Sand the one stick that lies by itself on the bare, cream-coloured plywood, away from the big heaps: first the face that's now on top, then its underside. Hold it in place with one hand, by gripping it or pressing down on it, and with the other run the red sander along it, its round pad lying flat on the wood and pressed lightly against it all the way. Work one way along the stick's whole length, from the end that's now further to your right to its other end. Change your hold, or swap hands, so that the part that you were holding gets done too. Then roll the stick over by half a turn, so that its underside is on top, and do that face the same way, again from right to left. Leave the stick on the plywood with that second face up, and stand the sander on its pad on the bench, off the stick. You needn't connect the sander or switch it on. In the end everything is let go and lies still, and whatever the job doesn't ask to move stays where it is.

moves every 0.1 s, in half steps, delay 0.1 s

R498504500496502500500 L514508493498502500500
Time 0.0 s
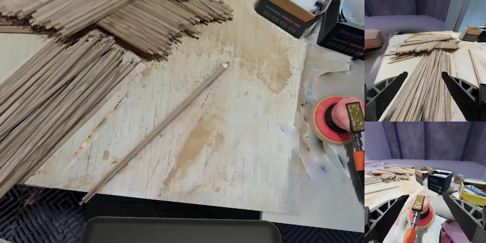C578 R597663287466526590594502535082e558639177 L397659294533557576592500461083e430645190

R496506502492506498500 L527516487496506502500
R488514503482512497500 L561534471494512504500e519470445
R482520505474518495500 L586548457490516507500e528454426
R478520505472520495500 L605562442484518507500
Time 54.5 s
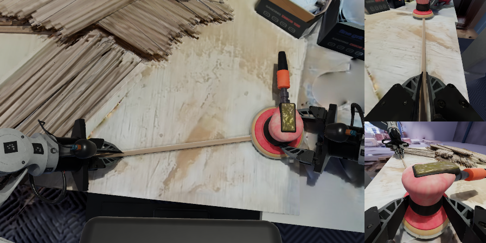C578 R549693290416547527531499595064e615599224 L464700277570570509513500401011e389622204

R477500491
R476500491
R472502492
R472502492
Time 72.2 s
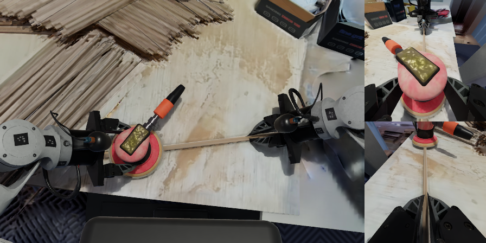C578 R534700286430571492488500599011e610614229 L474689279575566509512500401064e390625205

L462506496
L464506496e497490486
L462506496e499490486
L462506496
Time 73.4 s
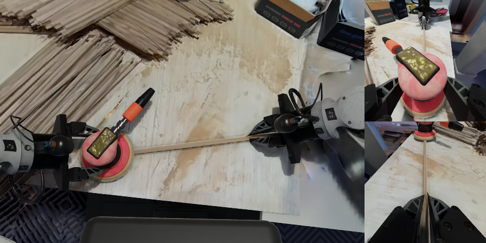C578 R534700286430571492488500599011e610614229 L458689277575566509512500401064e388618200

L472506497
L474506497
L474506497
L474506497
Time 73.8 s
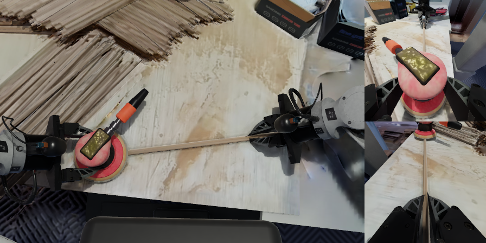C578 R534700286430571492488500599011e610614229 L454689277575566509512500401064e388617199

L480506497
L480506497
L480506497
L478506497
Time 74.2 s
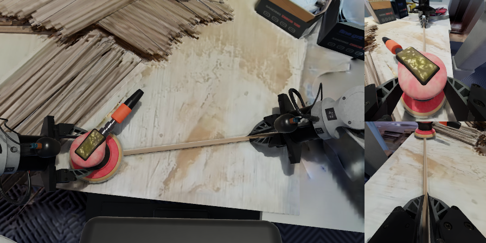C578 R534700286430571492488500599011e610614229 L452689276575566509512500401064e388616198

L480506497
L482506499
L486504499
L486488499
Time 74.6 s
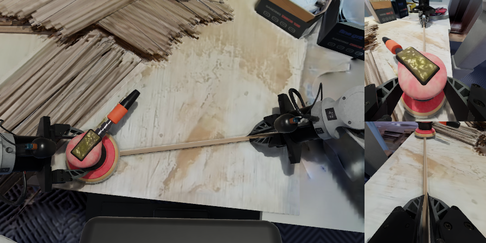C578 R534700286430571492488500599011e610614229 L450689276575566509512500401064e388616198

L486472499
L494476500
L500486502
L496496500
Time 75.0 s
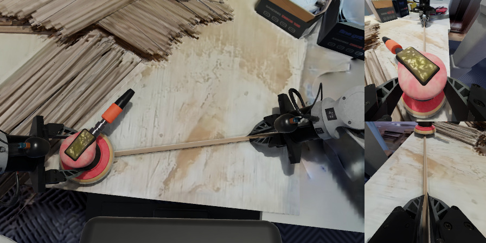C578 R534700286430571492488500599011e610614229 L447687276574567509513499401064e387614197

L494496500
L500500500
L500500500
hold
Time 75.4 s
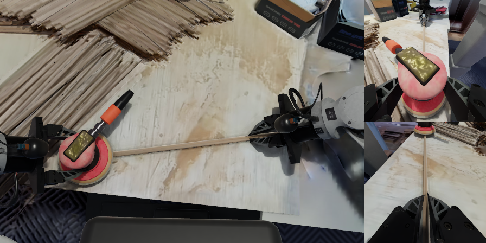C578 R534700286430571492488500599011e610614229 L447687275574567509512499401064e387614197

L498496502
L500496502
L500496502
L500496502
L500496502
L500496502
L502496502
L502496502
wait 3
L515500509500496500490
L529500516500494500490
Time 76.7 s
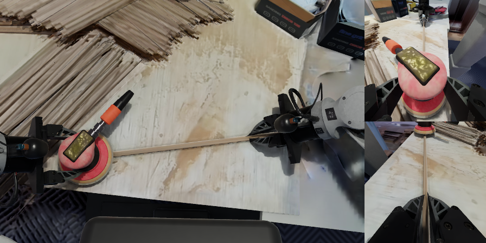C578 R534700286430571492488500599011e610614229 L447687276574567509513499401064e387615197

L566498531500490500490
L595496545500486500490
L615490556502486498490
L619490562504484498490
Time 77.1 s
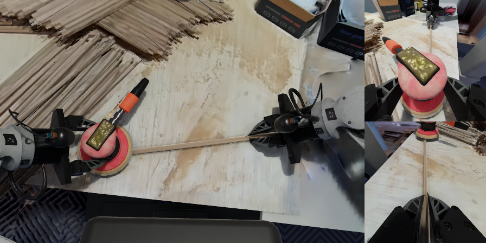C578 R534700286430571492488500599011e610614229 L460688282571568515522498402064e389620201

L624488566506484498490
L626484565506484496490
L628482567504484496490e583596548
L628482567504484496490e595592551
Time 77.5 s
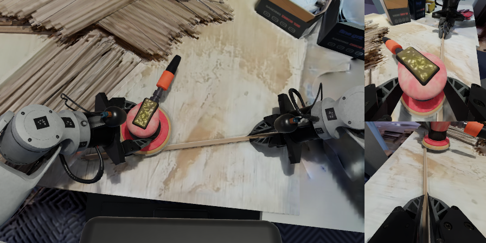C578 R534700286430571492488500599011e610614229 L483688294568569524535498406064e398635210

L624486566506482496490
L615496560504484496490
L574512532502492496490
L533524514
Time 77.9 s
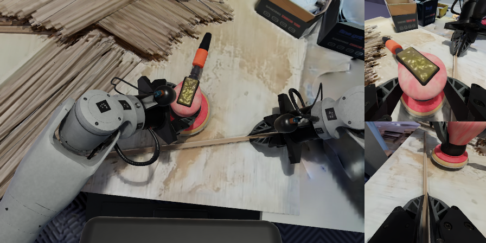C578 R534700286430571492488500599011e610614229 L504688305566568533545499411064e414649218

L504528504
L504518500
L506506498
L504506498
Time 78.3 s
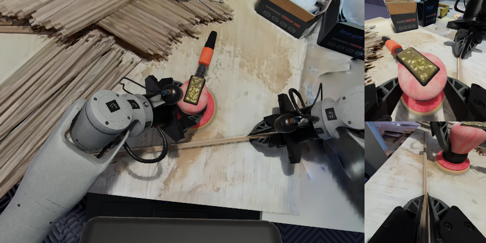C578 R534700286430571492488500599011e610614229 L506691307566567534546500411064e417650219

L504506496
L504506496
L502506496
L502506496
L502506498
L502504498
L500504498
L500504496
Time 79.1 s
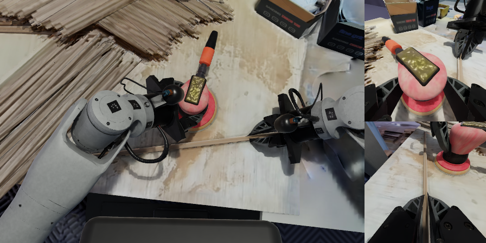C578 R534700286430571492488500599011e610614229 L506691307566567534546500411064e417650219

R500498500500500502540 L500504496500500500519
R500498500500500502540 L498502496500500500519
R506488502500500500540 L490490493498500500517
R510478501500500500540 L480478493
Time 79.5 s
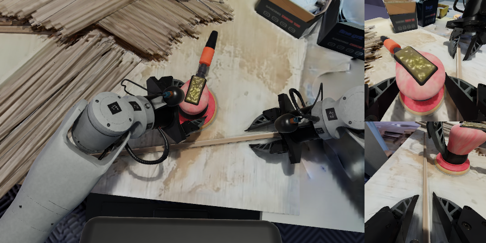C578 R535699286430571492488500599052e611612229 L506691306566567533546499411081e416649218

R522454505500500500530 L455450484
R532432504500500500516 L434430471
R540422508 L430416470
R538424506 L434414471
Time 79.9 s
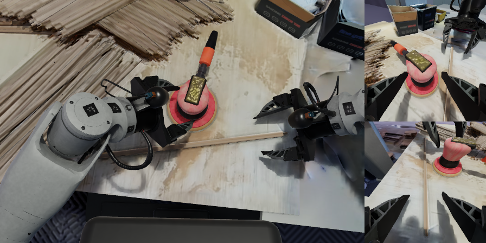C578 R541688286430571491489501599081e614605227 L496678301567567533546498411082e410645214

R528444506 L453432482
R518462505 L469456490
R506482502 L486480495
R502492502 L494492498
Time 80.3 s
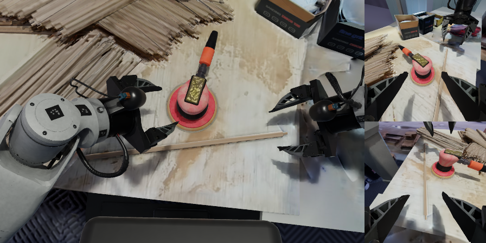C578 R545680287430571492489500599081e616598226 L490668298566567533546499411082e404641211

hold
L496498500
L496500502
hold
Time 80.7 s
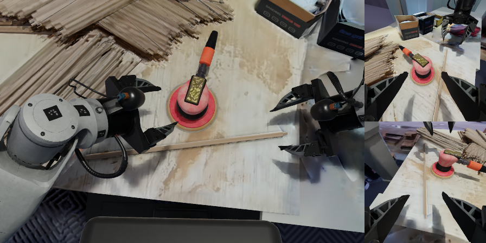C578 R545680287430571492488500599081e616597226 L490668298566567533546499411082e404641211

hold
hold
hold
hold
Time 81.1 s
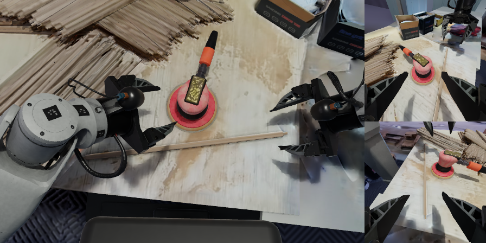C578 R545679287430571492488500599081e616597226 L490668298566567533546499411082e404641211

hold
hold
hold
hold
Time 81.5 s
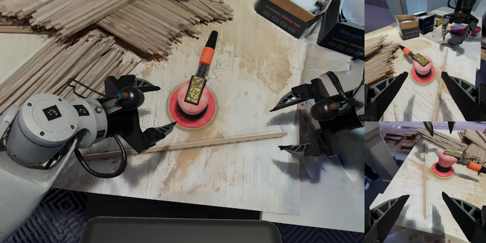C578 R545679287430571492488500599081e616597226 L490668298566567533546499411082e404641211

done
